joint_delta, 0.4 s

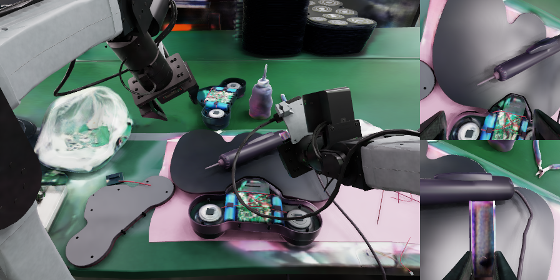R joints 16 73 36 -1 8 -15, 356 -137 122, 79 10 -61, 33 -90 28, 17. L joints -14 93 92 -64 10 -36, 364 100 222, 37 -26 -89, 27 -89 38, 64. Camera -116 13 541, 76 4 -64, 3 -100 -3

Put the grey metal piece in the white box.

R582569463796542437483 L476546521543529428501
